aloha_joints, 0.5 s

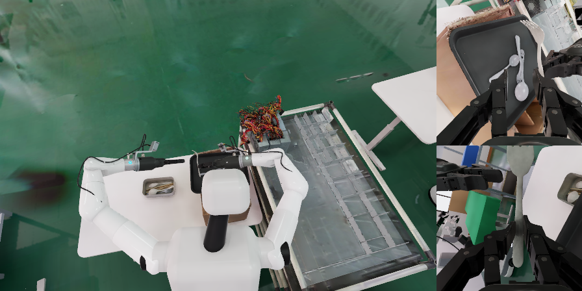R joints 101 -61 -93 39 -13 -74 56, 470 77 433, 6 96 -28, 36 -28 -89, 10. L joints -118 35 96 -37 26 88 -56, 493 175 459, 30 -82 -49, -39 -58 72, 29. Camera -107 -27 1581, 52 0 -85, -3 -100 -2
[-2.060, 0.611, 1.679, -0.639, 0.451, 1.532, -0.978, 0.30, 1.764, -1.059, -1.621, 0.676, -0.218, -1.285, 0.973, 0.10]

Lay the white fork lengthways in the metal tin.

[-2.010, 0.580, 1.722, -0.775, 0.326, 1.412, -1.005, 0.31, 1.765, -1.054, -1.619, 0.686, -0.218, -1.278, 0.976, 0.00]
